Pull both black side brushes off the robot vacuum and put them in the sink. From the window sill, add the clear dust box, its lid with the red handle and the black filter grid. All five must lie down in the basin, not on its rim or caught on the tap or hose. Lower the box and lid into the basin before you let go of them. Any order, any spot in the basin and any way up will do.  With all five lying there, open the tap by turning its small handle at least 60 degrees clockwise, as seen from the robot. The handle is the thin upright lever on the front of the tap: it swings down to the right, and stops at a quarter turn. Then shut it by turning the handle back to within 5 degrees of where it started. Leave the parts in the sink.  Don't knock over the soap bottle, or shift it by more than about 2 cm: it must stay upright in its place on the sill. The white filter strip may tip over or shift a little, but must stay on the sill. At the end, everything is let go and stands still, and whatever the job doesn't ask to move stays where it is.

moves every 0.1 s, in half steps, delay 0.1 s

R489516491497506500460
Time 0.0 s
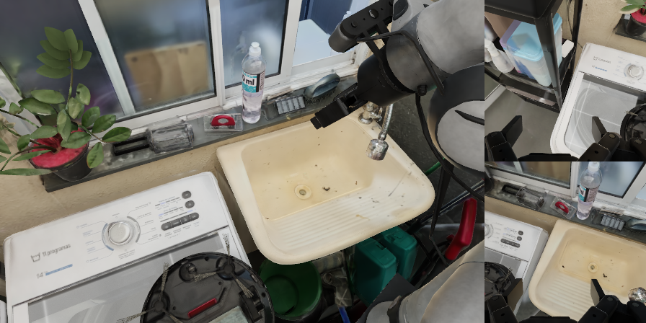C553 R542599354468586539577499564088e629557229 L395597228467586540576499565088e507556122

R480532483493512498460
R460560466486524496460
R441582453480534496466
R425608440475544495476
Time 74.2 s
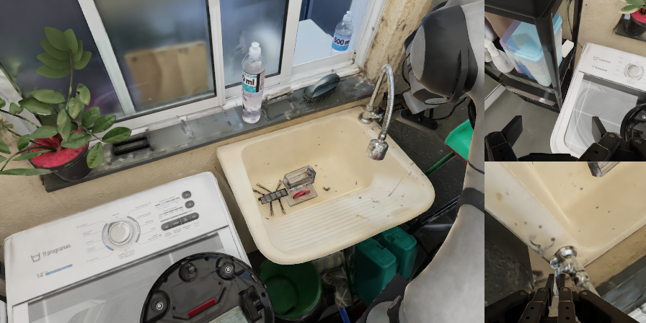C553 R621681441474583549409462517010e585552335 L395597228467586540576499565088e507556122

R520518517489552528500
R521520516488554526500
R520524514489550525500
R519524513490548522500
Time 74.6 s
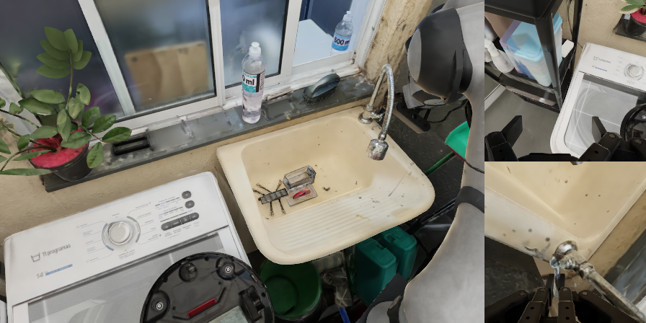C553 R623682442475583550422452541010e585554337 L395597228467586540576499565088e507556122

R516522513491540518500
R515522511493536516500
R513524510493534516500
R512520508493528514500
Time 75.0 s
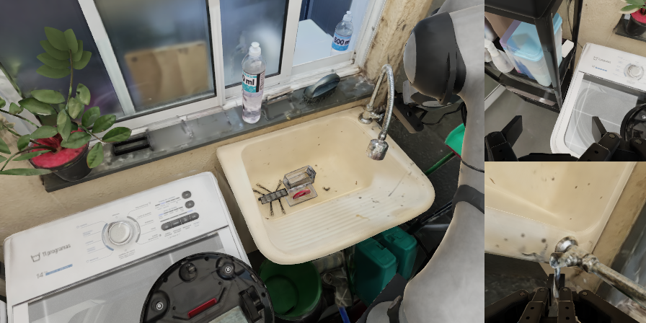C553 R624684443476583551437447557010e585555338 L395597228467586540576499565088e507556122

R509518508495520510500
R509514508497514505500
R508510506498508501500
R508508506500506500500
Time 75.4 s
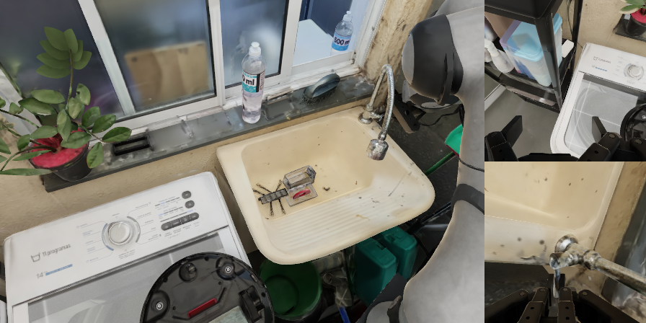C553 R625686443477583551445446563010e585556339 L395597228467586540576499565088e507556122

R508508506
R508508506
R508508506
R508508506
R508508506
R505504506502498496500
R505500506504490492500
R503492503507476484500
R500486503509464477500
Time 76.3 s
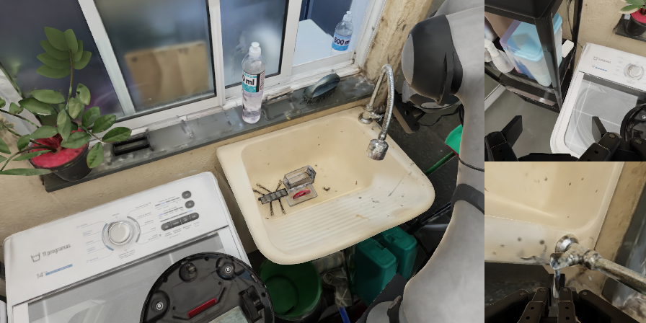C553 R625686443477583551443446562011e585557339 L395597228467586540576499565088e507556122

R497480500512456471500
R493476498514448470500
R490472495515444469500
R486472493515442469500
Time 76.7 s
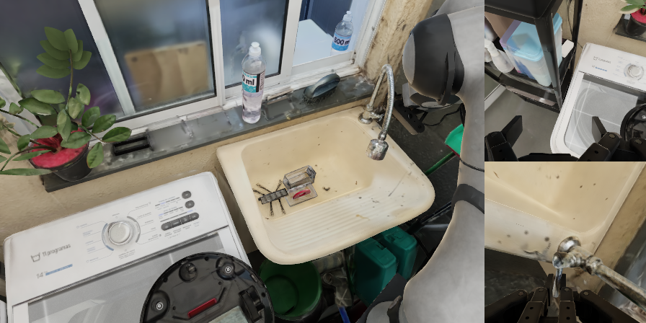C553 R625685443476583551429450549013e586556339 L395597228467586540576499565088e507556122

R484470490514440470490
R482470489514440470490
R480472486512440471514
R479474484511440470500
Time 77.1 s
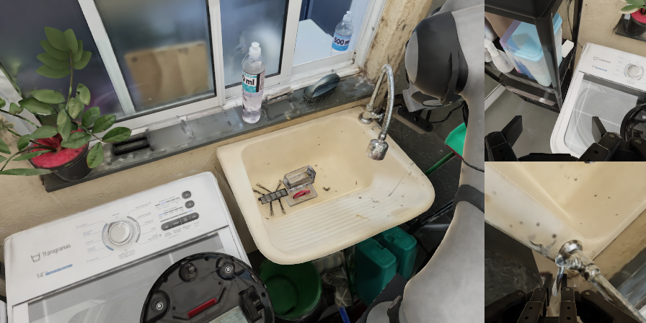C553 R624683444475583550413458526015e586555338 L395597228467586540576499565088e507556122

R478476480510442468500
R476476478508446469494
R475478477507448468489
R476478475507448468492
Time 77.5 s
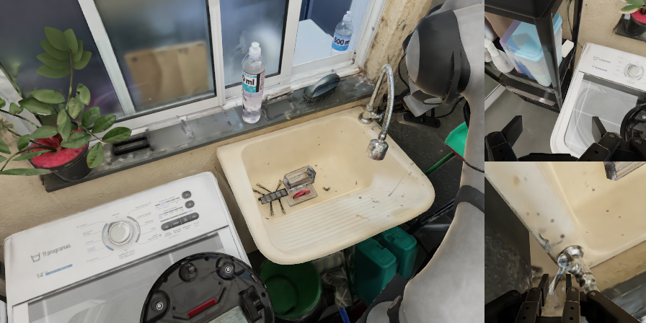C553 R623682443476584548404472500023e585554337 L395597228467586540576499565088e507556122

R471480475506446466500
R474484472504446465500
R478490471504448465500
R476490468506450466500
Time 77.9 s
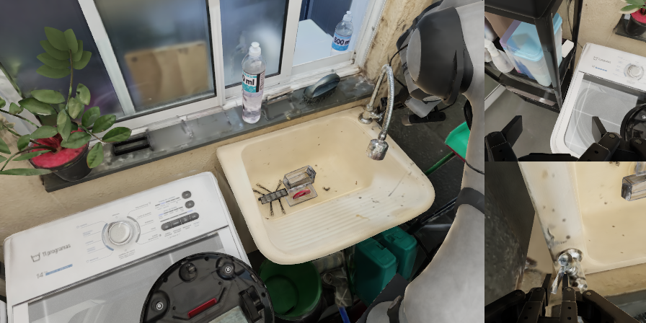C553 R621680443478586546404488476018e584553336 L395597228467586540576499565088e507556122

R473492465504454471500
R470494462504458473500
R471496459501462476500
R472498461500472484500
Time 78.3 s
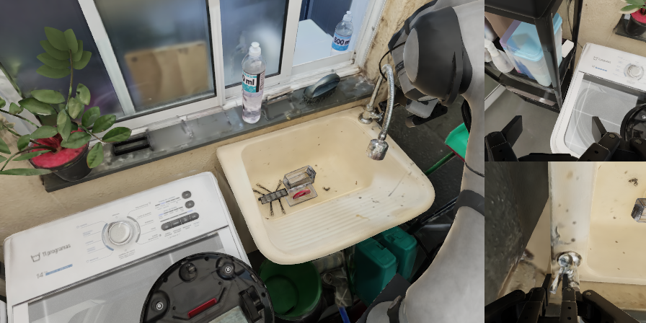C553 R619680442481587545410503456018e583552335 L395597228467586540576499565088e507556122

R471498459498474486500
R469498458498472486500
R472494461498478488500
R475492464498482491500
